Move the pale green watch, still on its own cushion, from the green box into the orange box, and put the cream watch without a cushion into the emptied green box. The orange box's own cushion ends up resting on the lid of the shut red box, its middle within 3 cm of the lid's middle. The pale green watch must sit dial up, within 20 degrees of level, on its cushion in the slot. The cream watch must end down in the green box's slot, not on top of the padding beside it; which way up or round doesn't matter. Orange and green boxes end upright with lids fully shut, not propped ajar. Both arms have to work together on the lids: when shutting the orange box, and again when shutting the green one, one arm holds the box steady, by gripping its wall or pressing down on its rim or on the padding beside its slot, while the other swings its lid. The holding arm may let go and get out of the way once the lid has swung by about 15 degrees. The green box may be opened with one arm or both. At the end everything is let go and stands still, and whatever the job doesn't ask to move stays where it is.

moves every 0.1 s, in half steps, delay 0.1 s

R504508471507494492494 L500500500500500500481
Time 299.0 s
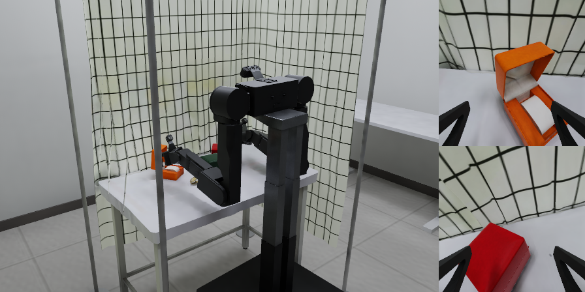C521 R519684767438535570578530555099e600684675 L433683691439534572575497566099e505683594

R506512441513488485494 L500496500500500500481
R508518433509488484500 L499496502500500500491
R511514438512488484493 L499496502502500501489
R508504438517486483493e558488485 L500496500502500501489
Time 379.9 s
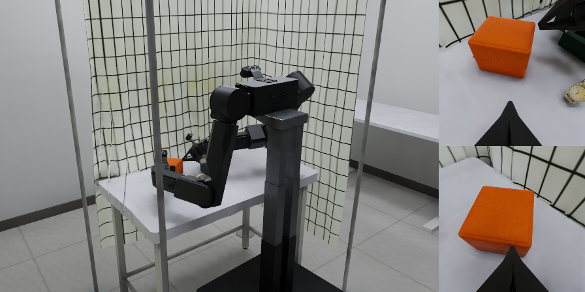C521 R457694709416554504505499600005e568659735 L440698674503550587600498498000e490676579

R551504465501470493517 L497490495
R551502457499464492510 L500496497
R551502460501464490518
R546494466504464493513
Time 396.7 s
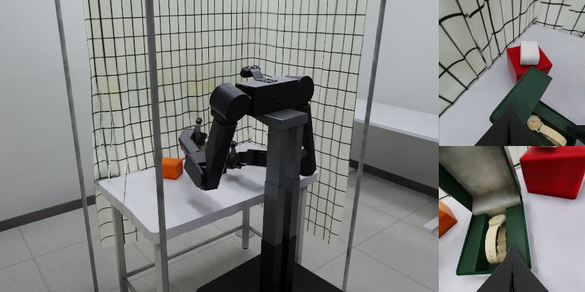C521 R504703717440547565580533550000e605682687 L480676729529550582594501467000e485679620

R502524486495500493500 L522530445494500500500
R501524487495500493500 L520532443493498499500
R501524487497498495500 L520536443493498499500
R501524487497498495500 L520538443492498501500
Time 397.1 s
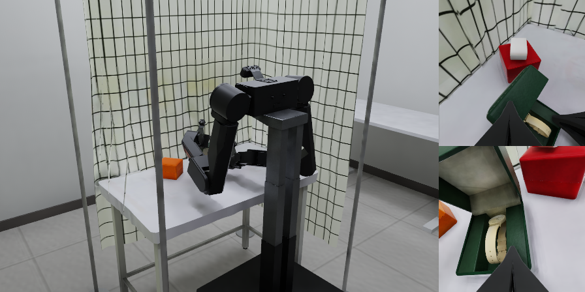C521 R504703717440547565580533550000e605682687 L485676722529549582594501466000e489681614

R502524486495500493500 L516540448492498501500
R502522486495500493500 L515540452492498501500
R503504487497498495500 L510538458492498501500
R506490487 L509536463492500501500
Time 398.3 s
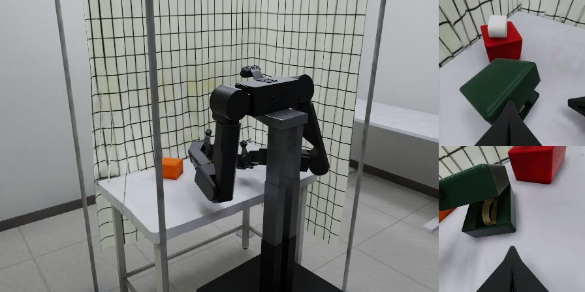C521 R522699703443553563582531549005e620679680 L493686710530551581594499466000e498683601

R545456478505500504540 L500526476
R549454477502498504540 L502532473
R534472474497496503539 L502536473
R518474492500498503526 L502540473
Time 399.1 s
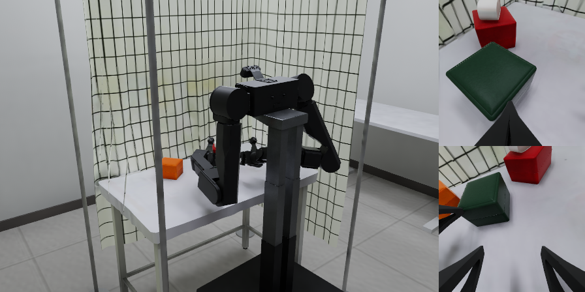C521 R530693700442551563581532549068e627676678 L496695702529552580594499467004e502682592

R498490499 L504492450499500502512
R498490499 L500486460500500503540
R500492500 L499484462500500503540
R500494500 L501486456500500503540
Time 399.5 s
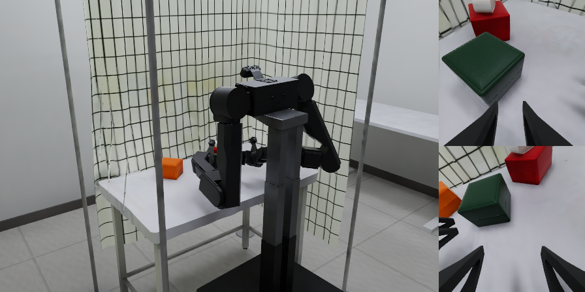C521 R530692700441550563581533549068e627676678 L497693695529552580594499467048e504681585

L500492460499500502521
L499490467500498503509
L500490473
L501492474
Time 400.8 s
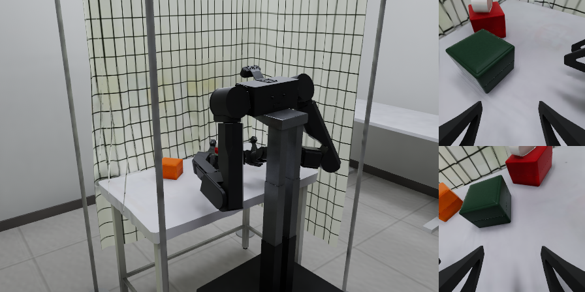C521 R530691700441550564581533549068e627676678 L498690687528552581595499467068e506678577

L499500492
L500500494
hold
hold
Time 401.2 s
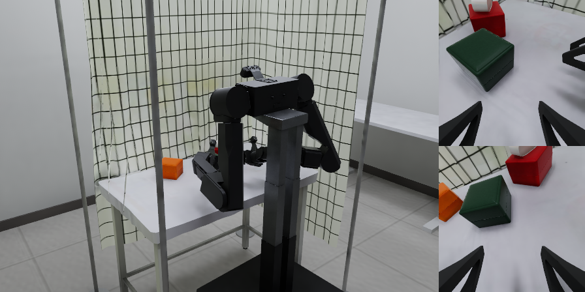C521 R530691700441550564581533549068e627676678 L498690685528553580595500467068e506678576

hold
hold
hold
hold
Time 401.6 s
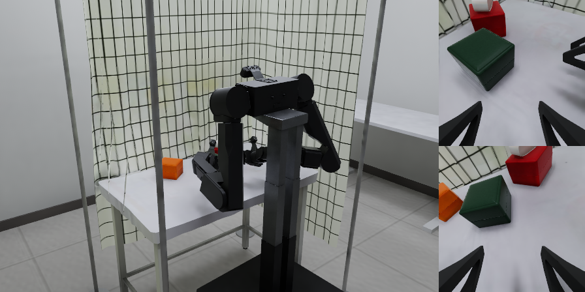C521 R530691700441550564581533549068e627676678 L498690685528553580595500467068e506678576

hold
hold
hold
hold
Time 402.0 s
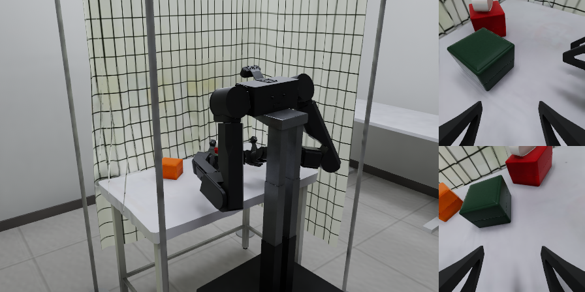C521 R530691700441550564581533549068e627676678 L498690685528553580595500467068e506678575

hold
hold
hold
hold
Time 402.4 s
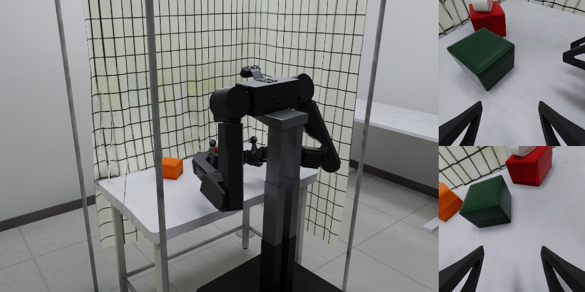C521 R530691700441550564581533549068e627676678 L498690685528553580595500467068e506678575

done
